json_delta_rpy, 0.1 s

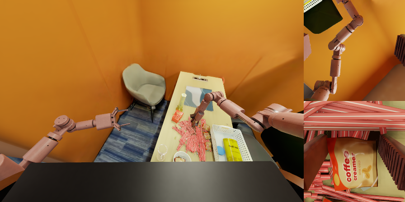R 515 -373 17, 0 1 -100, 99 -14 0, 53. L 408 140 284, 22 -98 0, 80 18 57, 81. Base. Camera 60 0 795, 69 0 -73, -1 -100 0

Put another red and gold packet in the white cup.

{"right": {"position": {"x": -0.3, "y": 0.6, "z": 1.9}, "grip": 0.55}}
